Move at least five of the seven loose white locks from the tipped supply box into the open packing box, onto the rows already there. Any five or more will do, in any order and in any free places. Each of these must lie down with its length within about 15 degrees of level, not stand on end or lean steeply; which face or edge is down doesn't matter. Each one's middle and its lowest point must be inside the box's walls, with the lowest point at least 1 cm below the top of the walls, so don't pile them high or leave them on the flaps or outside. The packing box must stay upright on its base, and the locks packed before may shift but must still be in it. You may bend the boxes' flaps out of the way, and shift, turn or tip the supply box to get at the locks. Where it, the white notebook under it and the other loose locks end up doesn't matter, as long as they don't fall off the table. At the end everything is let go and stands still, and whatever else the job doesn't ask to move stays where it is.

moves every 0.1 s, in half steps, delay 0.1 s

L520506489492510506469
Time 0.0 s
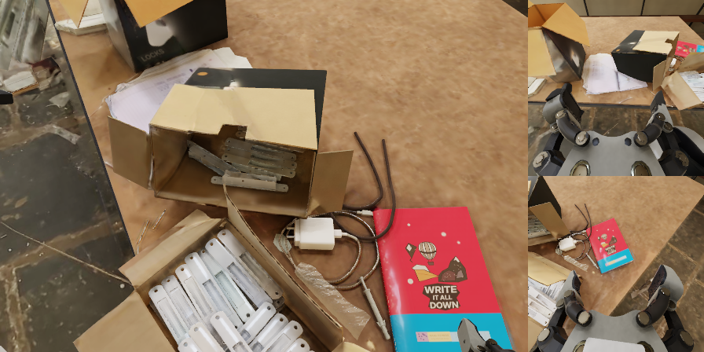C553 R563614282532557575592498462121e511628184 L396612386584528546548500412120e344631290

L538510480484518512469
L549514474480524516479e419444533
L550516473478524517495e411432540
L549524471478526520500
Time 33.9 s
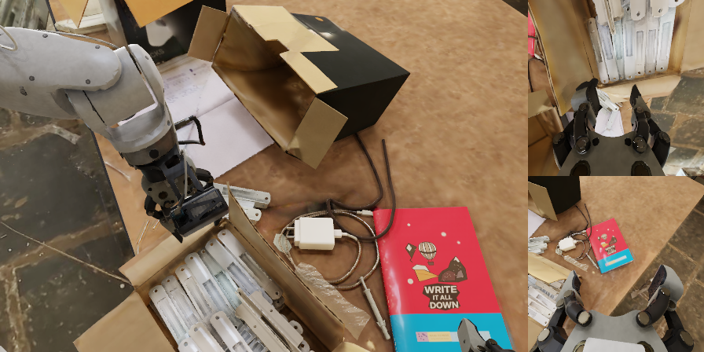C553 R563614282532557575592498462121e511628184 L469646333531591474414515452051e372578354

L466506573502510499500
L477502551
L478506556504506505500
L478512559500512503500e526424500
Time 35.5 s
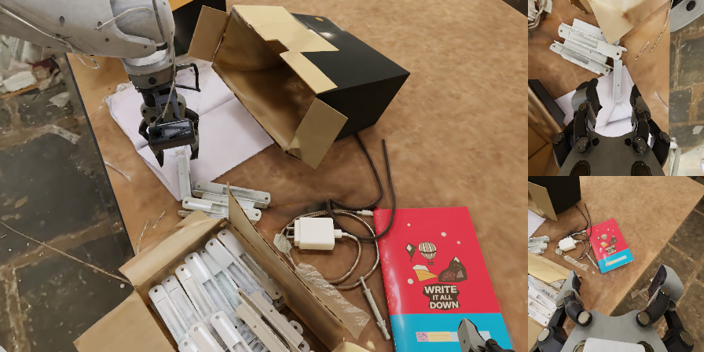C553 R563614282532557575592498462121e511628184 L455657375514592465402507479051e394560353

L490528533499508506500
L490524526499506506500e543528489
L494516518
L497518505
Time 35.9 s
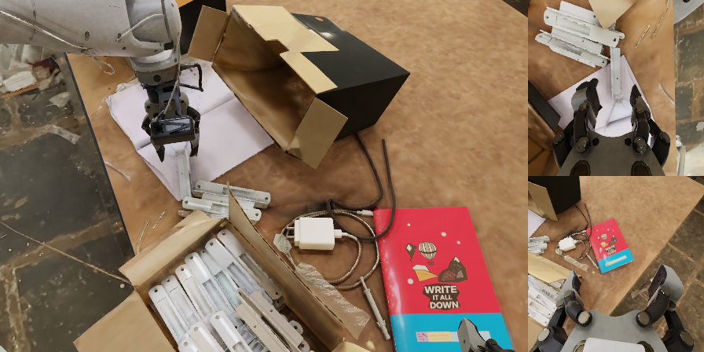C553 R563614282532557575592498462121e511628184 L454661381510593464401504483051e400565352

L500518497
L501518492
L502514493
L502512493
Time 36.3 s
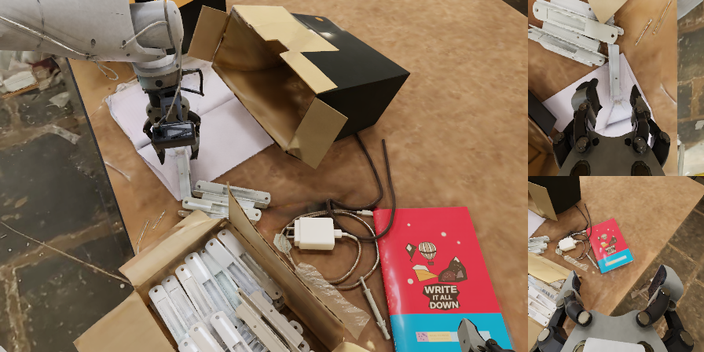C553 R563614282532557575592498462121e511628184 L453664380509593464401504483051e402567351

L502514493
L502512493
L502508496
L500504497e508496497
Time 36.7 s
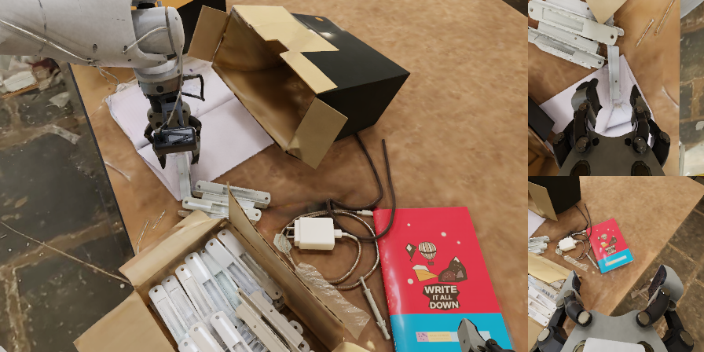C553 R563614282532557575592498462121e511628184 L454666380509593464401503483051e402568351

L500502497e508494497
hold
hold
hold
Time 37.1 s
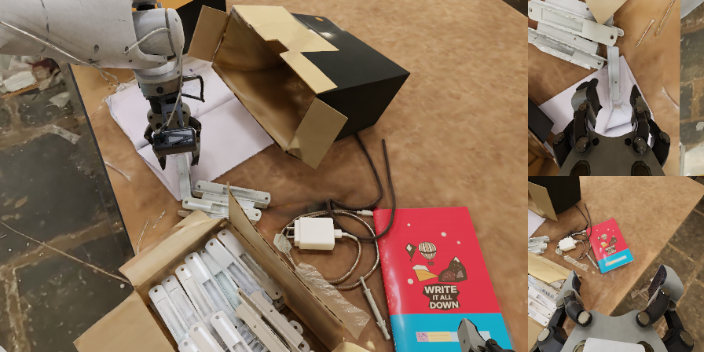C553 R563614282532557575592498462121e511628184 L453666379510593464402503483051e403568351

hold
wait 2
L503504498500500500483
L506506495500500503483
L507510492498500504489
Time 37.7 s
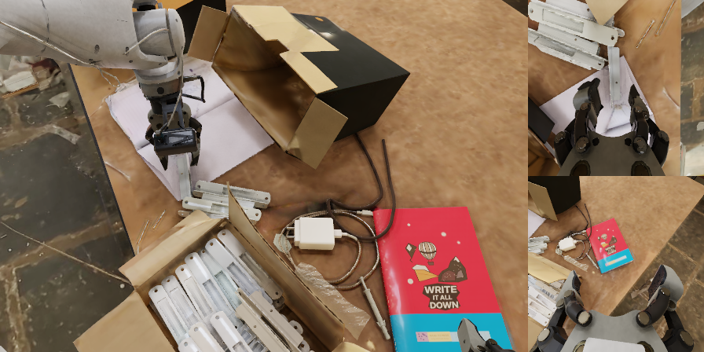C553 R563614282532557575592498462121e511628184 L454667379509593464401503483037e404568350

L504512492
L502512493499500506500
L502510493
L502512493
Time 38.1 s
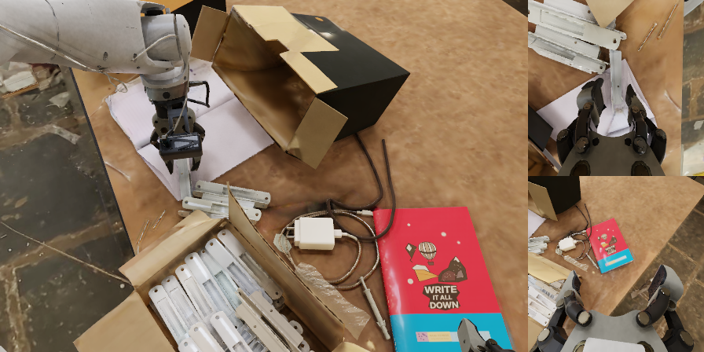C553 R563614282532557575592498462121e511628184 L456668377507593463401501484035e406570349

L499514496
L501514494
L501514494
L501514494
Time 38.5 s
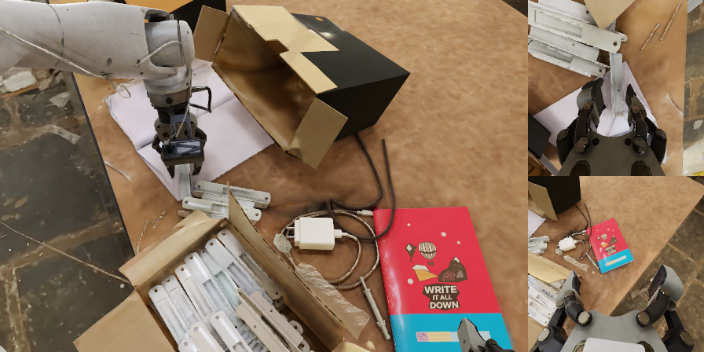C553 R563614282532557575592498462121e511628184 L455671377506593463401500484035e407572349

L501512494e509500495
L502512493e511500494
L496514498
L498512497
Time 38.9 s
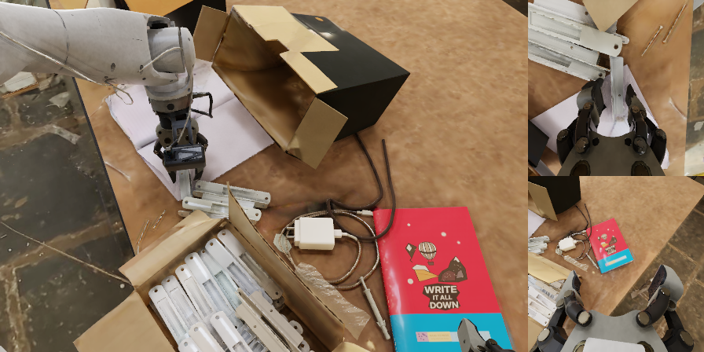C553 R563614282532557575592498462121e511628184 L456673376507593463401500484035e408572348

L499510496
L500504497
hold
hold
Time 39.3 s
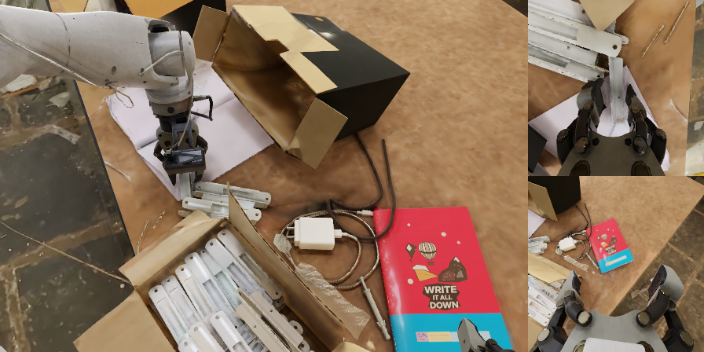C553 R563614282532557575592498462121e511628184 L456674375506593463401500484035e408573348

hold
L500500500500498500464
L500500500500498500464
L500500500500500500477
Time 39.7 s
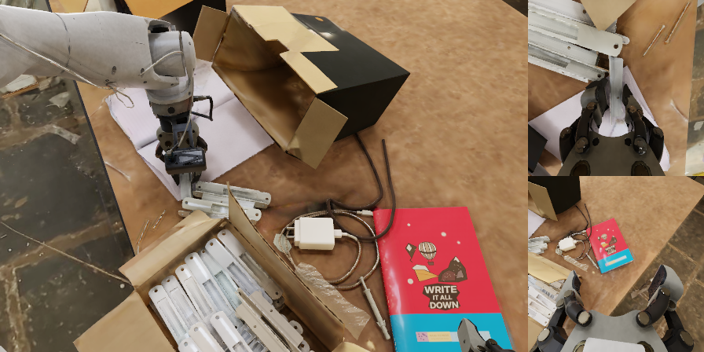C553 R563614282532557575592498462121e511628184 L456674375507593463401500483021e408573348

L498500501500500500479
L497500500500500500479
L497500500500500500479
L493496521
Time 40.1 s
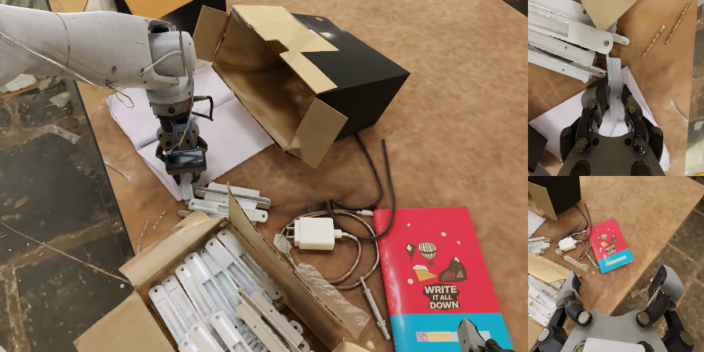C553 R563614282532557575592498462121e511628184 L456674375506593463401500483021e408573348

L491490543
L490458539501498502490
L495430519501496502490
L500426503497482500490
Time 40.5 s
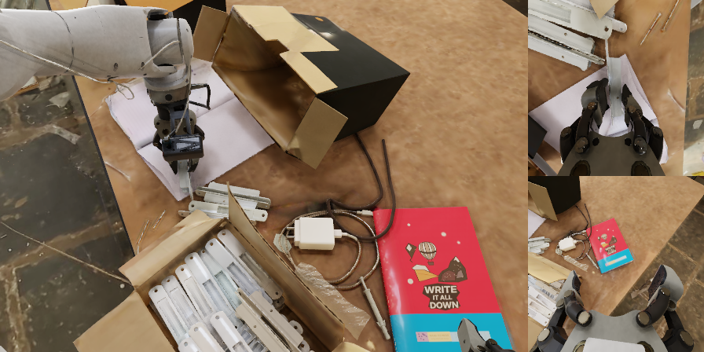C553 R563614282532557575592498462121e511628184 L455669380506593463401500483021e408574348

L499442496496470501490
L496468482493466501490
L501478482493464501490
L497486480493464501490
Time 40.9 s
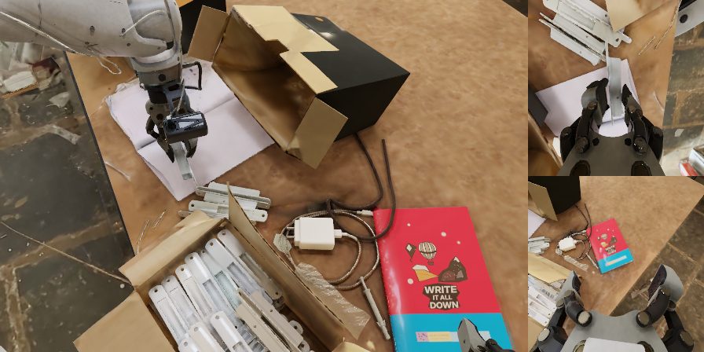C553 R563614282532557575592498462121e511628184 L455660378514591462409497459021e401561351

L499486480493464501490e472462504
L499484480493464501490e482458499
L492488486495466504490
L492488483492466503490
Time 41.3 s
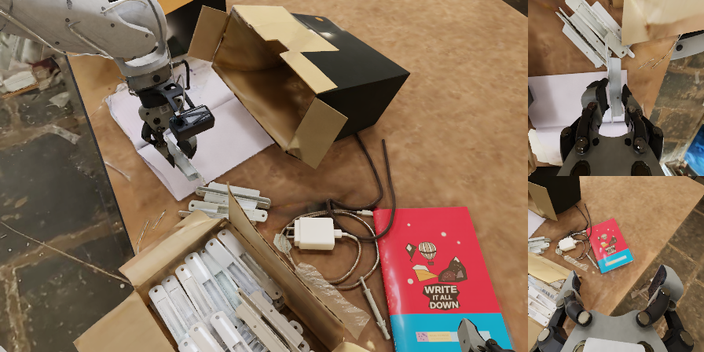C553 R563614282532557575592498462121e511628184 L455657375523590463420495440021e396556352

L494488482492464503490
L495488481492464503490e493456491
L494488482494464502490e496454488
L490490485495466504490
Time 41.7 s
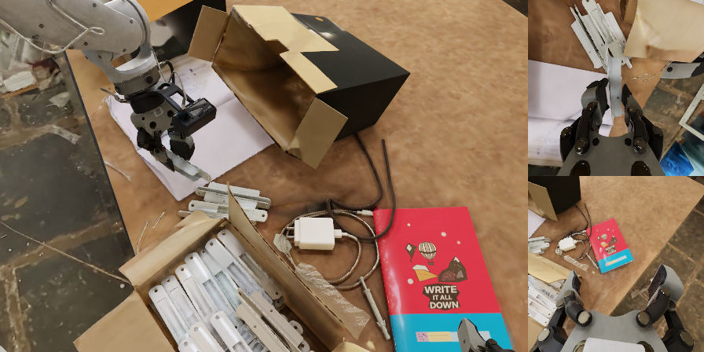C553 R563614282532557575592498462121e511628184 L455655371532588466442490419021e392548351

L494488482494466505490
L495488481492464503490
L495488481494464502490
L494488479494464502490
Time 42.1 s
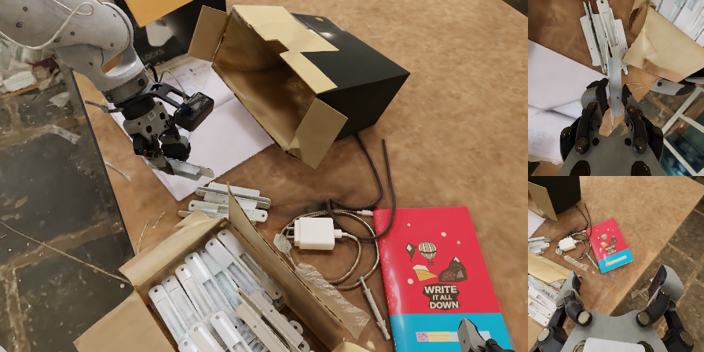C553 R563614282532557575592498462121e511628184 L455653367538588470462486409021e390541349

L494488479492464503490
L494490477492464503490e466478496
L495490474494466502490e461482495
L498488466493466501490
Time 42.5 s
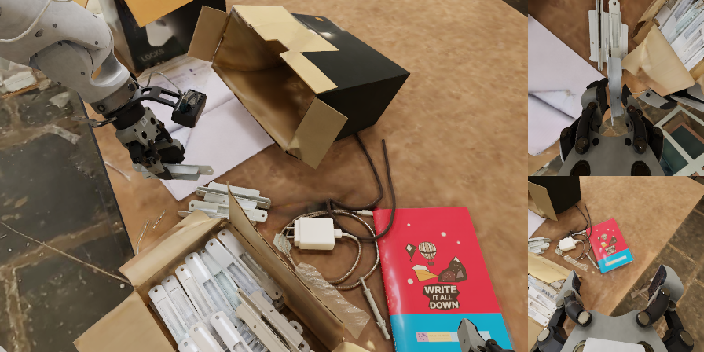C553 R563614282532557575592498462121e511628184 L454652364543588477487481403021e387536347

L498488466493464501490
L495490465491464502490
L494490464491464502490
L496490462493466501490
